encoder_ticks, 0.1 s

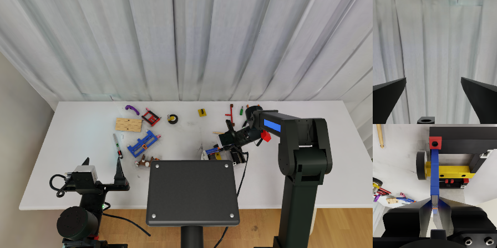R joints 2 133 82 -44 -45 -110, 384 -114 80, -7 68 -73, -94 -29 -18, 8. L joints 1 5 2 -1 1 0, 246 254 273, 100 3 -7, -3 100 0, 84. Camera 21 13 852, 52 1 -85, 2 -100 0
2067,3556,2979,1550,1537,792,8,2060,2110,2070,2034,2057,2047,84

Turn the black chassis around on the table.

2062,3560,2990,1527,1510,783,0,2060,2110,2070,2034,2057,2047,84
